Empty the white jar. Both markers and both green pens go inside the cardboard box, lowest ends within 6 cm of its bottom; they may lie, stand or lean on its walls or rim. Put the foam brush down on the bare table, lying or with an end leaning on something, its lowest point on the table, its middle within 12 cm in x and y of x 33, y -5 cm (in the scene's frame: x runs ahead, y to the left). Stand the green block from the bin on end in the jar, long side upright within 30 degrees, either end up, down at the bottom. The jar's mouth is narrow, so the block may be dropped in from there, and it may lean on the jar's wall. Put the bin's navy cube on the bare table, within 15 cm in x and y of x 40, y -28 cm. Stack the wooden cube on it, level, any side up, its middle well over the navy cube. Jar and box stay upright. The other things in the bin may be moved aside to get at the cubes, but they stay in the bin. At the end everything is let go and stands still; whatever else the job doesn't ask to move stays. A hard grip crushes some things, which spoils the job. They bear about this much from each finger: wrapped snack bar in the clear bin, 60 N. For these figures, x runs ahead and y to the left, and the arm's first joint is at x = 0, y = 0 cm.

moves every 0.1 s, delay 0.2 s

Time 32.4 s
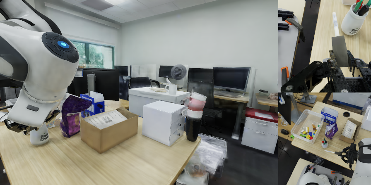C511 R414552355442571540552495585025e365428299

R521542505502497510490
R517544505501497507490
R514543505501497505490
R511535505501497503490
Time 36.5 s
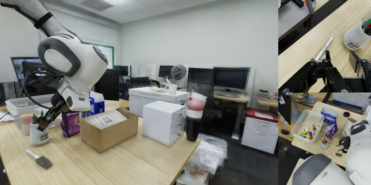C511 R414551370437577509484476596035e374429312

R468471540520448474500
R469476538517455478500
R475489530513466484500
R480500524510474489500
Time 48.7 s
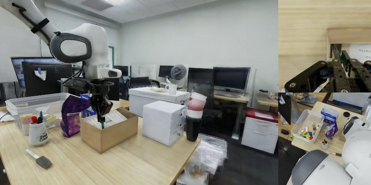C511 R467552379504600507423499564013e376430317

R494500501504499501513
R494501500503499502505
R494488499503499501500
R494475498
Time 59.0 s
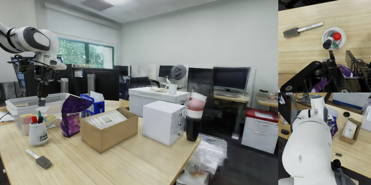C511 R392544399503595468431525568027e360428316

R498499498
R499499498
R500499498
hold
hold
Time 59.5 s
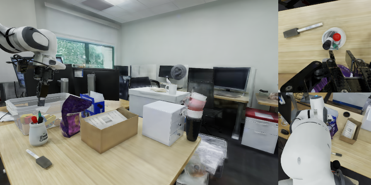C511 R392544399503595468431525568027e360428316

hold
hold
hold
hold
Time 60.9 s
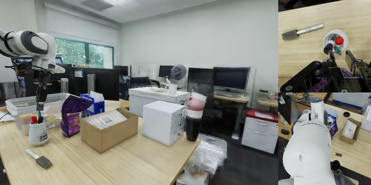C511 R392548397503595468432525568027e360428316

R500503502
R500509500
R500514498
R500516496
R501515495
R501510496
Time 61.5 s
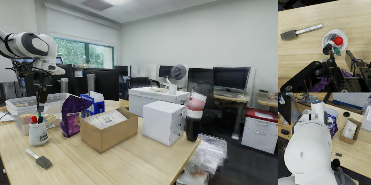C511 R392551397503595468431525568027e361428317

R501505498
hold
hold
R501499499500499500491
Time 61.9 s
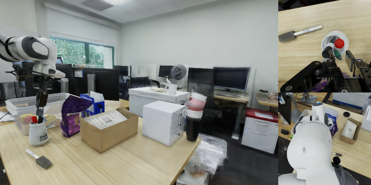C511 R392554396502595468431525568027e361428318

R501499499500499500491
R501500499500499500475
R501500499500499500482
R501500499500500500485
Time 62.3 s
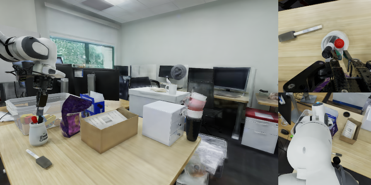C511 R392554396502595468431525568016e361428318

R501499499500500500490
R501500499500500500490
R500500500500499500490
R500500500
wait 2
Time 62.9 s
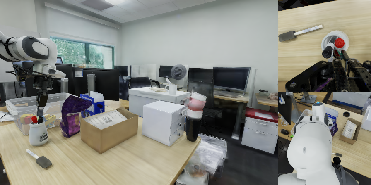C511 R392554396502595468431525568010e361428318

hold
R498488501
R496476503
R494462504
R491452504
R488446504
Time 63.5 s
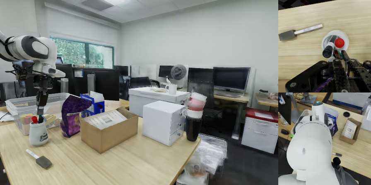C511 R392551396503595468431525568010e361428316

R486445504
R484447505
R483448506499502503490
R485452505499502504490
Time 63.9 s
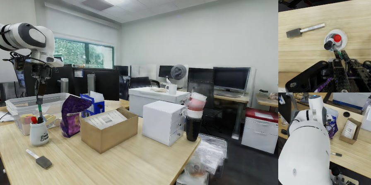C511 R391537398506595469431526567010e358428311

R487455504499502504490
R499460498499502504490
R510464492500501504490
R533469483502500505490
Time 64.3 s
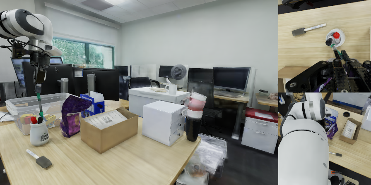C511 R390525399506595470431526567010e357427307

R553473476504499505490
R571478471507498504490
R580483470508497503490
R583490474511497502490
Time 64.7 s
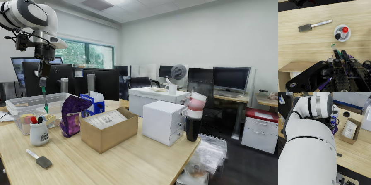C511 R404518394503596474429521568010e357428304

R583496478512496501490
R583501482513495501490
R584504486512495501490
R584508491511496501490
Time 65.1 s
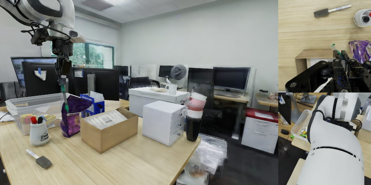C511 R431516386502599486427511567010e359428301

R584510496510496502490
R573511504508497502490
R563511510506498503490
R547512514505499503490
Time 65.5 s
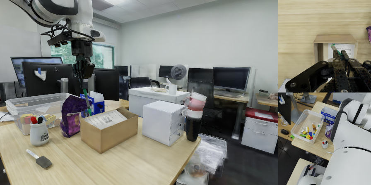C511 R455519380503600497424505565010e364428304

R535513515504499503490
R521509515503500502490
R512504513502500502490
R506499512502500502490
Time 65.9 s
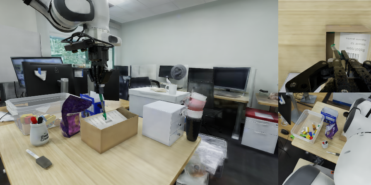C511 R467523381503600499423502564010e370428311

R503497511503501502490
R502496510503501502490
R501497510503501502490
R502498508
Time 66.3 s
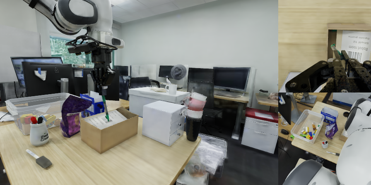C511 R468524382502600500423502563010e372428313

R502499505
R501501502
hold
R498500500
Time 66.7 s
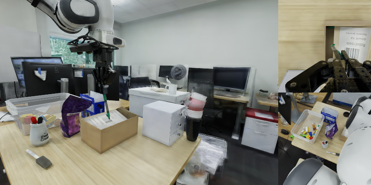C511 R468523384502600502423500564010e372428313

R498499499
R497499499
R498499498
R498499498
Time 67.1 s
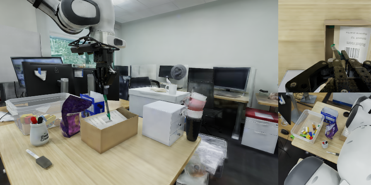C511 R469523384501600502423500564010e373429314

R498499498
R498499498
R498499499
R498499499
R499498499
R499498499
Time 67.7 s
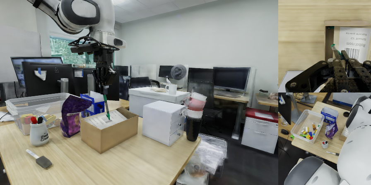C511 R468523384501600501423500564010e373429314

hold
hold
hold
hold
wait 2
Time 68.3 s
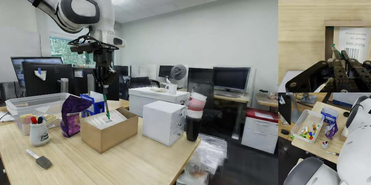C511 R468523384501600502423500564010e373429314

hold
R499517496499500500490
R498533493498500501490
R499554493
R503568496
R506569499
R506564501
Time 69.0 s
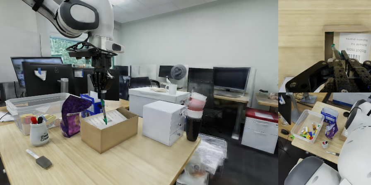C511 R466532382499600499423500564010e374429316

R507550502
R507538503
R507523503
R507513503502500498490
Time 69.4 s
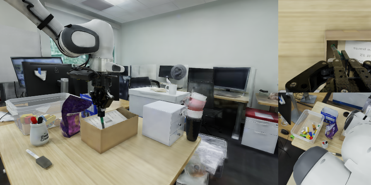C511 R466549381498600498423500564010e378430320

R507506503502500498514
R506504503503500498513
R506504502503500498513
R506504502502500498505
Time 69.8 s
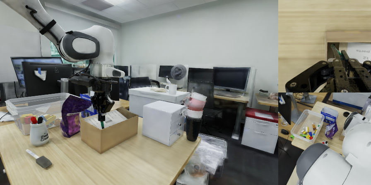C511 R466551381498600498423500564018e379431322

R504491501
R502478500
R492469497500501499500
R482461493499503500500
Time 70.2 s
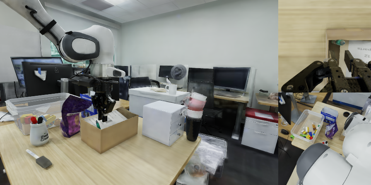C511 R468550382500600500423500564023e378431321

R456462486498507501500
R434464481496510501500
R411474483494514501500
R397481486494517500500
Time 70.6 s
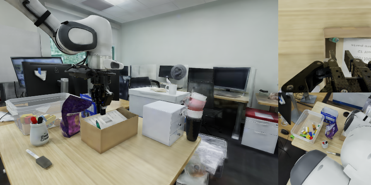C511 R462541381499600501426499567023e373429314

R392489496493519499512
R392495502493520499512
R399501512493520499510
R406505520493519499500
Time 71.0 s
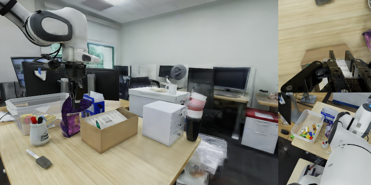C511 R436538382496600498436499577030e362428303

R423508524494517499500
R437510525495514500500
R457513520496511500500
R472515516496509501500
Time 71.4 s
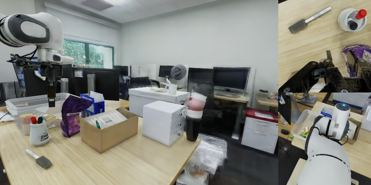C511 R407540390497600494450504586036e354428298

R486513510497506500500
R494509507498505500500
R497504505499504500500
R498501504499503500500
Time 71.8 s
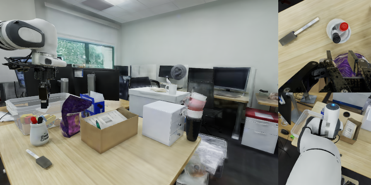C511 R401544393496600491454506588036e354428300

R498499504499503499500
R498499504499503499500
R498499504
R499499503
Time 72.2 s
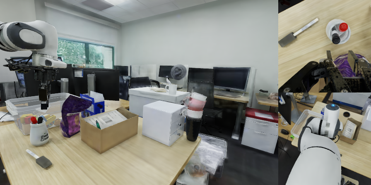C511 R400544393495600491455506589036e355428301

hold
hold
hold
hold
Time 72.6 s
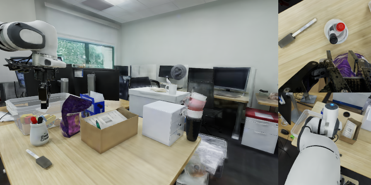C511 R400544395496600491457506590036e355428302

R500500498
R500499498
R500499498
R500499498
R500499498
R501499498
R501499498
R501499498
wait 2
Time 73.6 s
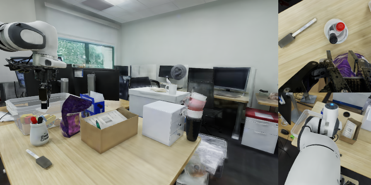C511 R400544395496599491457507590036e355428302

hold
R494510494501507499506
R488521488502515499506
R487532487503516498505
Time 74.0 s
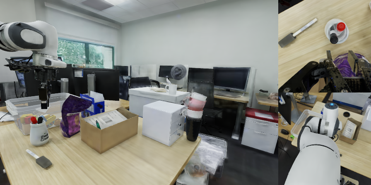C511 R400544394496599490458507590037e355428302

R488538489504514498500
R491535492505510499500
R494530496504506500500
R497521500504504500500
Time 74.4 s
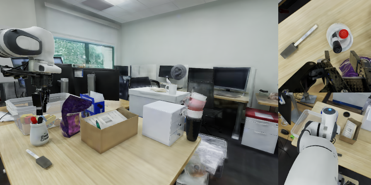C511 R397552391497599490470509595042e355428302

R498514502504503501500
R499509504504502501500
R499506503504502501500
R499506503504502501488
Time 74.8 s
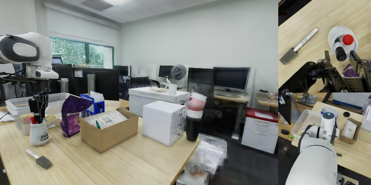C511 R396556390497599490471508595042e355428303

R499506503504502501488
R499506502503502501461
R499504500502501500470
R500502500501500500471
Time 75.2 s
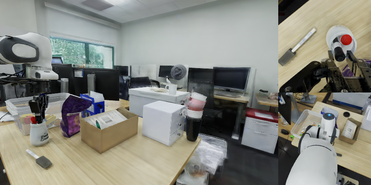C511 R396557390496600493473506596029e355428303

R500500500500499500480
R500500500500499500483
R500500500500499500483
R500500500500499500483
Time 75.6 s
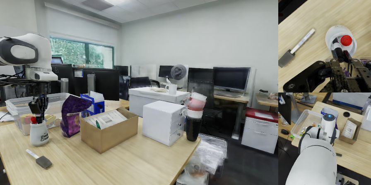C511 R396558390496600494474505596018e355428303

hold
hold
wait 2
R501488500
R503476500
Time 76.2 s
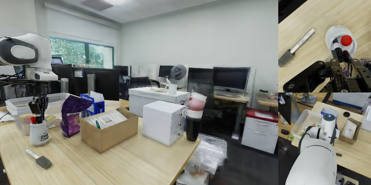C511 R396558390497600494473505596018e355428303

R505462500
R506451498
R506447499
R505448500
R506449501
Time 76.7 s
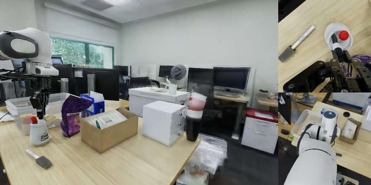C511 R398549392497600495473504596018e353428299

R507450501
R509450501
R512450500
R524454497499498500490
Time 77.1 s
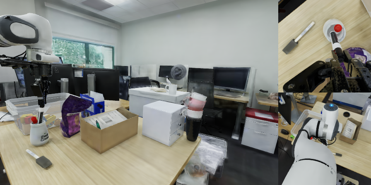C511 R399536393498600496473503596018e350429295

R535458494500495498490
R557465490503490493490
R574471486505485489490
R588479484508480485490
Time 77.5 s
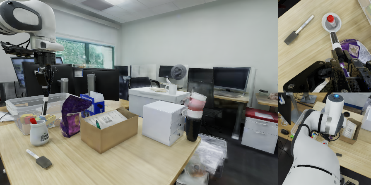C511 R405527395498600498470501595018e349429294

R595486484510477482490
R596494484512475480490
R595501484512473480490
R590508485511474481490
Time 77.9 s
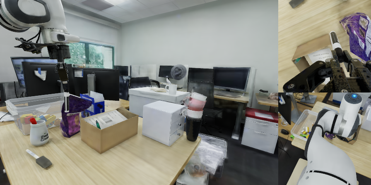C511 R434520392513598513449496586018e352429292

R587512486509476482490
R573515489506481486490
R558516495504486490490
R539516502503490494490
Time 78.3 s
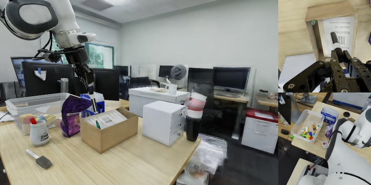C511 R457522387525593528431497572018e356429292

R528515505502493496490
R518509507501495498490
R512504507500497499490
R508499507
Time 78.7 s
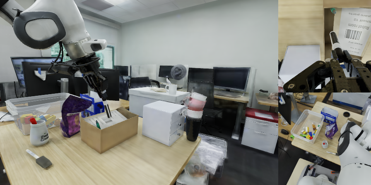C511 R469528385529589534424499565018e363428296

R506496506
R506496505
R505497504
R505498504
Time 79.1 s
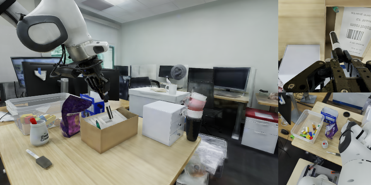C511 R470528386529589535423500564018e365428298

R503500502
hold
hold
hold
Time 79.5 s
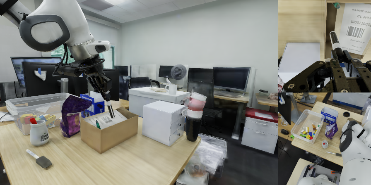C511 R471528387529589535423500564018e366428298

hold
R498499499
R498499499
R498499499
R498499499
R498499499
hold
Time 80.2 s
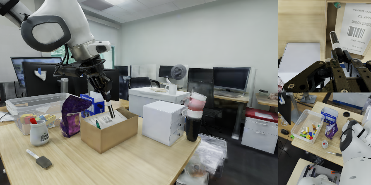C511 R471528387529589535423500564018e366428298

hold
hold
hold
hold
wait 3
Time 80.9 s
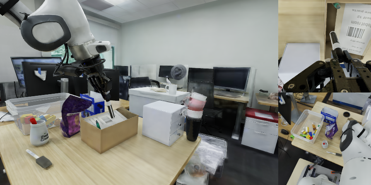C511 R471528387528589535423500564018e366428298

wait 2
R499515496499500501490
R498528493498500503490
R498547493498500503490
R501561496
R504561500
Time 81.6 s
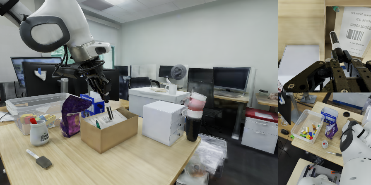C511 R470531385526590534423498563018e367428299

R507558502499501497490
R509544502498501496490
R510532501498501496490
R510521499498501496490
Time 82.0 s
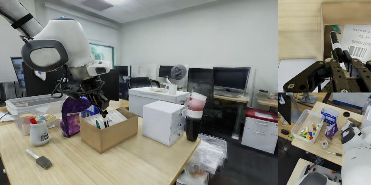C511 R468548385523591535423495563018e372428307

R511514499499501496490
R511508499499501495490
R512504499499501495490
R511502499499501496514
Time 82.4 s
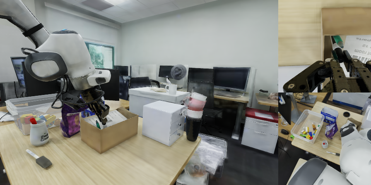C511 R468554385522591534423495563018e375429313

R511501499499501496514
R511501499499501496513
R510501499499501496507
R508497499499501497500
